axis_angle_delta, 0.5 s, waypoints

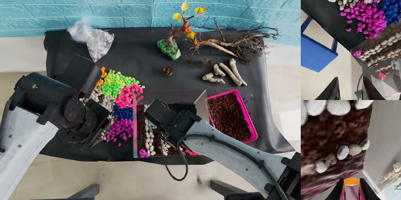R 302 -104 33, 45 -34 -83, 88 0 48, 18. L 227 153 174, -18 -22 -96, 79 -61 -1, 26. Camera 174 37 729, 24 -2 -97, -3 -100 1

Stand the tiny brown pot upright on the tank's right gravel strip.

right position: -0.1 -0.2 -0.1; gripper: 2.9
left position: 0.0 0.0 0.0; rotation: -0.43 -0.80 -0.41 0.9; gripper: 2.5
